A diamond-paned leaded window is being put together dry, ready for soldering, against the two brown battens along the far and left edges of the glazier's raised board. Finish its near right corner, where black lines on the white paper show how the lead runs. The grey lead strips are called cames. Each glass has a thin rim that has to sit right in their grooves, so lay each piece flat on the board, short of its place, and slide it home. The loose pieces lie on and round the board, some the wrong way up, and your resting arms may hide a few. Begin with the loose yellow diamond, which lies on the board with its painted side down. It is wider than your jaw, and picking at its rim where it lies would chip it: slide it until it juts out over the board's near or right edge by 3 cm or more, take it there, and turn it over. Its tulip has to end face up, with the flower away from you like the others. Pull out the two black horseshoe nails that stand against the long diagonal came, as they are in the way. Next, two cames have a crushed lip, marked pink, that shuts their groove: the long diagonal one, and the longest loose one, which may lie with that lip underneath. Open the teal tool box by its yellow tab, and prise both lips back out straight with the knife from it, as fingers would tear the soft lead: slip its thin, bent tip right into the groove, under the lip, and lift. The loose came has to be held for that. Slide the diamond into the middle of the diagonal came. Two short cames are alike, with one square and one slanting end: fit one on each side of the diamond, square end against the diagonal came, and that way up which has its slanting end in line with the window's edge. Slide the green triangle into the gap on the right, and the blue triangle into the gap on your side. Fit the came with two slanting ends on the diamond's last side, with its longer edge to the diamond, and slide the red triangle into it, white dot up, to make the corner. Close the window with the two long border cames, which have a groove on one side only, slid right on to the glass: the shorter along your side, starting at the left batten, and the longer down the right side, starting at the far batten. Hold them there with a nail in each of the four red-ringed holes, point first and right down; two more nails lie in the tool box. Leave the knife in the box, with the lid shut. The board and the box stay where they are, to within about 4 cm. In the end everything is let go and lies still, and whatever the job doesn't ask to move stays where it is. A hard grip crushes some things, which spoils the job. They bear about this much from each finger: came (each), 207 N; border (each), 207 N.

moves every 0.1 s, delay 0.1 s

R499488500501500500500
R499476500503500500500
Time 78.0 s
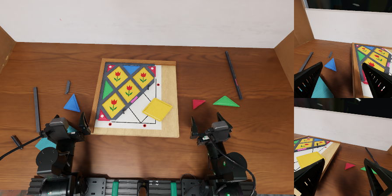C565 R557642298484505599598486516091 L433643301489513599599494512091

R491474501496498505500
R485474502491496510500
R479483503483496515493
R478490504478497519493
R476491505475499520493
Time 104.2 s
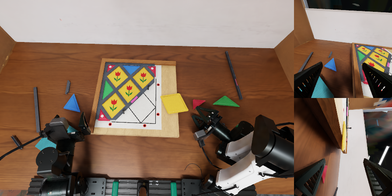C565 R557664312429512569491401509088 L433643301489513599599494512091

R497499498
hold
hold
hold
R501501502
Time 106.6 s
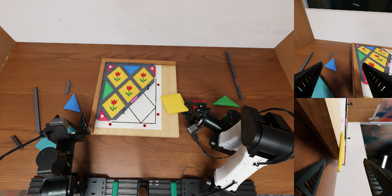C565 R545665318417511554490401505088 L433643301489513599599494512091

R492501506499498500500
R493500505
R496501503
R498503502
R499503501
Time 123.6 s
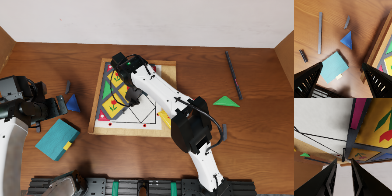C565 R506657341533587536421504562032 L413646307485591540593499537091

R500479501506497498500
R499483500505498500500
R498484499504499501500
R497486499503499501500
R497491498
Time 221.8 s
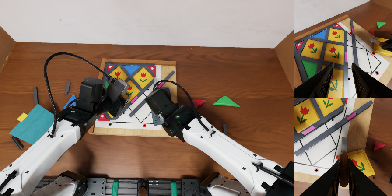C565 R522656310497587548597491524018 L483649321551564557575499434041

R529488540486453500490
R529486541492452506490
R529484543497452511490
R513484529501463511490
R497483517505474509490
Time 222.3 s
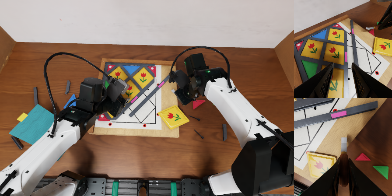C565 R542656325483596522578499563018 L483649321551564557575499434041

R487483507506483507490 L523502505
R489483506505490506490 L545505509
R491484506505493505490 L562509512
R492484507504495504490 L563517511496497500500
R495487505504497503490 L538515508497495500500
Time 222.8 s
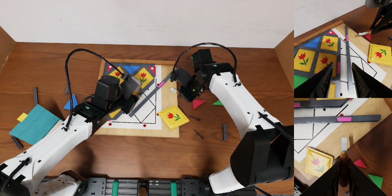C565 R541655327474594520565502576018 L497648324554562557573500432041

R497492503502499502490 L516511505498495501500
R499496501 L503508503498496501500
R500496501 L502507502
R501497501 L502509501
L502510499
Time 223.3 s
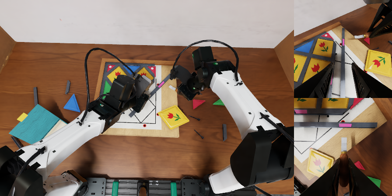C565 R540653328471593521564502577018 L504649326552563558575499434041

L502508499
L502504499
L502503499
L502501499
hold
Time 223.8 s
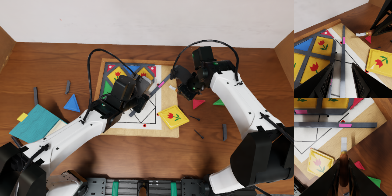C565 R540653328471593521564502577018 L504651326551564557576498435041

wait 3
L501512500
L501522499
L499526496
L495535491495500503500
L495532493497500502500
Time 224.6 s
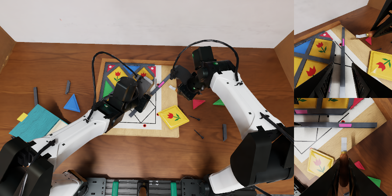C565 R540653328471593521564502577018 L506653328553561559575499434041

L495532492497500502500
L494527491496500503500
L494524491496500503500
L495521493497500502500
L495523493497500502500
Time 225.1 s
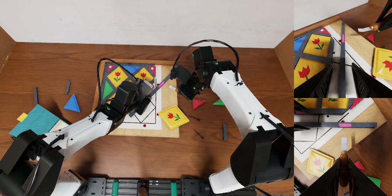C565 R540653329471593521564502577018 L506659328553561559575499434041

L494522492496500503500
L494521492496500503500
L494519492497500502500
L494521492497500502500
L494520492497500502500
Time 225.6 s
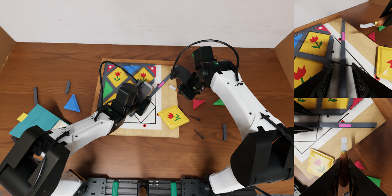C565 R540652329471593521564502577018 L506662328553561559575499434041

L494517492497500503500
L494514492497500502500
L494512492497500502500
L494513492497500502500
L494512492497500502500
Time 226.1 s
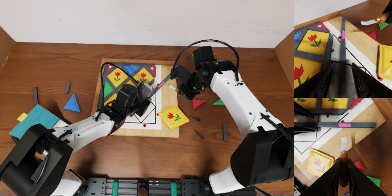C565 R540652329471593521564502577018 L506664327553562559575499434041

L496509494497500502500
L498505497
L498504498
L498504498
L498504498499500501460
L498504498499500501460
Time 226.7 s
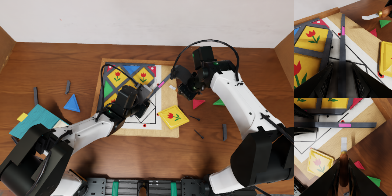C565 R540652329471593521564502577018 L505666326552563558576499435028

L498504497498500501485
L499504497498500501487
L499504497499500501487
L499504497499500501487
L499504497
L499503498
L499504498
L499503498
L499503498
L499505498497500502490
L499508498495500503490
L500507499496500503490
L499506499497500502490
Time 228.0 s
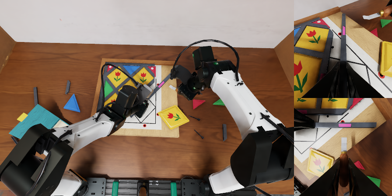C565 R540652329471593521564502577018 L505666326551564558576499435014

L499506499497500502490
L499507499497500502490
L499507499497500502490
L499507499498500502490
L499507499
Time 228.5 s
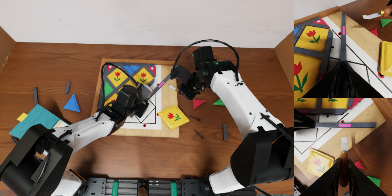C565 R540652329471593521564502577018 L505666326551564557576499435015

L499506499
R495507504 L499506499
R491512508 L499506499
R488516510 L499506499
R487521508 L499506499
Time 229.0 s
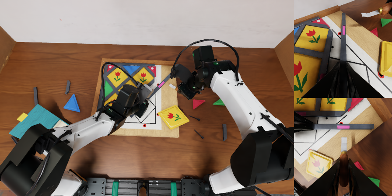C565 R540652330471593524565500576018 L505666326550565557576499435015

R487522505497499500490 L499506499
R489522503 L499506499
R491522502498499500490 L499506499
R491525500497499500490 L499506499
R492526496495499500490 L499506499
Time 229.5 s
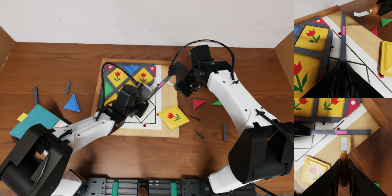C565 R538653334470591528565498576018 L505666326550565557576499435015

R493530492494499500490 L499506499
R492532492494498500490 L499506499
R492532491494498501490 L499506499
R492528491494498501490 L499506499
R492526490493498500490 L499506499
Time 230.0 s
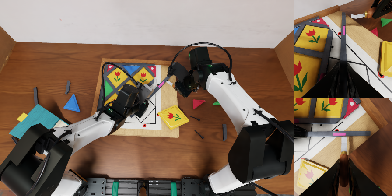C565 R537656335470591530566497575018 L505666326550565557576499435015

R492524491493498500490 L499506499
R492523491494498500490 L499506499
R492523491494498500490 L499506499
R493523491494498500490 L499506499
R494519492494498500490 L499506499
R497511495497499501490 L499506499
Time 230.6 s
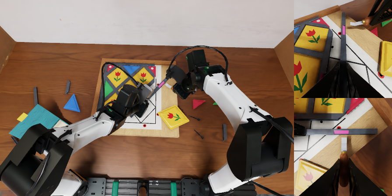C565 R536660334470592526565499576018 L505666326550565557576499435015

R497504498 L499506499
R498500499 L499506499
L499506499
L499506499
L499506499
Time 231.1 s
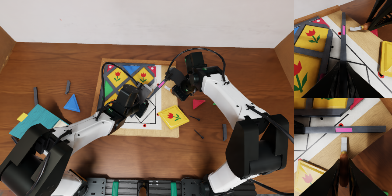C565 R535662333469592524565502576018 L505666326550565557576499435015

L499506499
R499502501 L499506499
R499505501 L499506499
R499507501 L499506499
R499509500 L499506499
R499511501499499500490 L499506499
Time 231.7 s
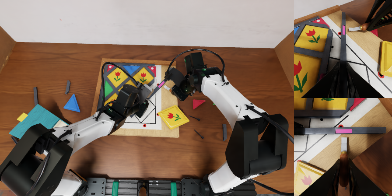C565 R535663334469591526565501576018 L505666326550565557576499435015

R499512500 L499506499
R500510499 L499506499
R500506499 L499506499
R500504500 L499506499
R500504500 L499506499
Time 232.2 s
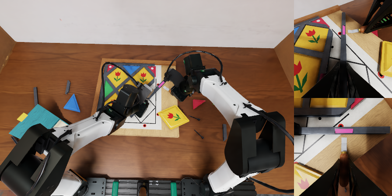C565 R534665334468591525564501577018 L505666326550565557576499435015

R501504500 L499506499
R500504500 L499506499
R501504500 L499506499
R501504500 L499506499
R501504500 L499506499
R501504499 L499506499
R501504499 L499506499
R501502499 L499506499
R501500499 L499506499
R500498500 L499506499
R500496500 L499506499
R498496502 L499506499
R495496504 L499506499
R496496504 L499506499
R494497505 L499506499
R493497506 L499506499
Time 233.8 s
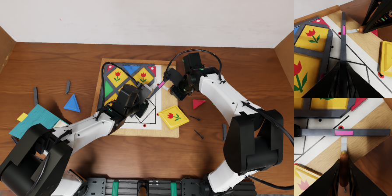C565 R534665335468592524564502577018 L505666326550565557576499435015

R494497505 L499506499
R495497504501501501490 L499506499
R494498505502501502490 L499506499
R493499506503501503490 L499506499
R493499504503501504490 L499506499
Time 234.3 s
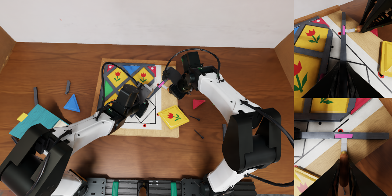C565 R532665336467591525563501577018 L505666326550565557576499435015

R494499502502501503490 L499506499
R495499500501501503490 L499506499
R496499500 L500506498
R496498500 L500506498
R496498500 L500506498
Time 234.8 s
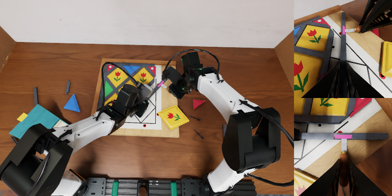C565 R532665337466590527563501577018 L505666327549565558576499435015

R496498500 L500506498
R496498500 L500506498
R496498500 L500506498
R496496500499501500490 L500506498
R496493499497501498490 L500506498
R496490500496501496490 L500506498
R497488501496501495490 L500506498
R499487503497502493490 L500506498
R500485504498502493490 L500506498
R501484505498502492490 L500506498
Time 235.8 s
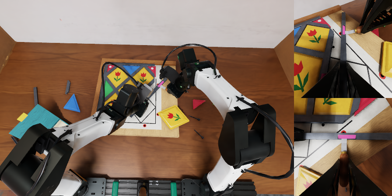C565 R530664336470594518563505578018 L505666327549565558576499436015

R503482506499502492490 L500506498
R503484508501503494490 L500506498
R503485509503503496490 L500506498
R503486508504503498490 L500506498
R503486507504502499490 L500506498
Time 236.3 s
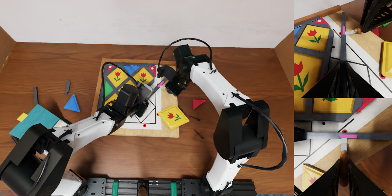C565 R530662335476596513563505578018 L505666327549565558576499436015

R503486507504502499490 L500506498
R503486507504502499490 L500506498
R502487506504502499490 L500506498
R501488506504502500490 L500506498
R500489505504501501490 L500506498
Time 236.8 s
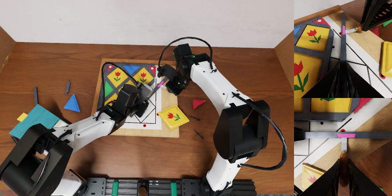C565 R531662336478597514564503577018 L505666327549565558576499436015

R499490504503500501490 L500506498
R498491503503500501490 L500506498
R498491503 L500506498
R498493502 L500506498
R498493502 L500506498
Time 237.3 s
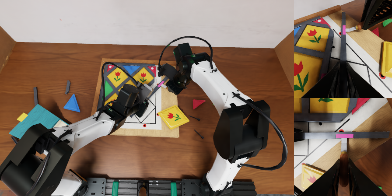C565 R532661336479597515564502577018 L505666327549565558577499436015

R498493502 L500506498
R498493502 L500506498
R498493502 L500506498
R500496500 L500506498
R501499499 L500506498
R502502497 L500506498
R504506494 L501506497
R510521481493500499490 L501506497
R514533475488500497490 L501506497
R518534474488500497490 L501506497
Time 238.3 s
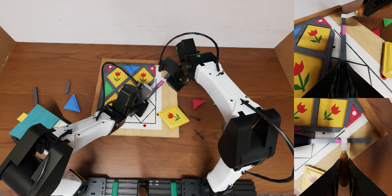C565 R530654339475593526564496577018 L504666327549565558577499436015

R520530475490500497490 L501506497
R521526476491499497490 L501506497
R520526476491499497490 L501506497
R516528479490499498490 L501506497
R513529482490499498490 L501506497
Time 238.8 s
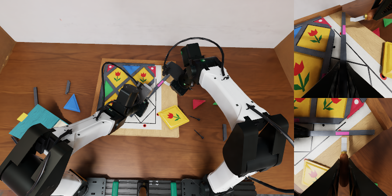C565 R534655335476594525565497576018 L504666327549565558577499436015

R510523483490499497490 L501506497
R510517483490499497490 L501506497
R510512483490499497490 L501506497
R510506487492499498490 L501506497
R509507491493499498490 L501506497
